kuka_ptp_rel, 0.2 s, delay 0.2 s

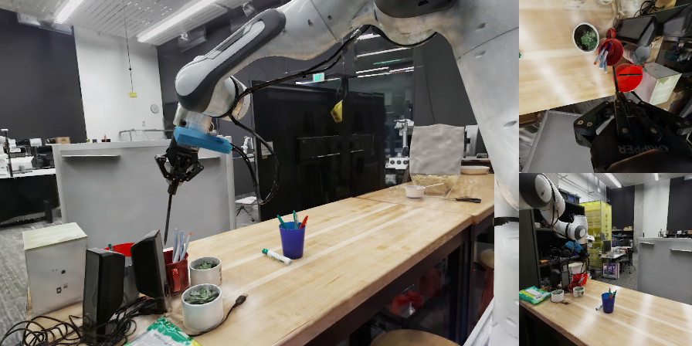R joints 11 15 9 -103 7 140 21, 671 258 241, 28 23 -93, 7 96 26, 5. Camera -26 547 358, 76 -64 -12, -65 -76 -4

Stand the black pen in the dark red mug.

PTP_REL {A1 0.87, A2 1.30, A3 0.01, A4 -1.75, A5 -0.44, A6 3.14, A7 0.89}
GRIP(0.0)
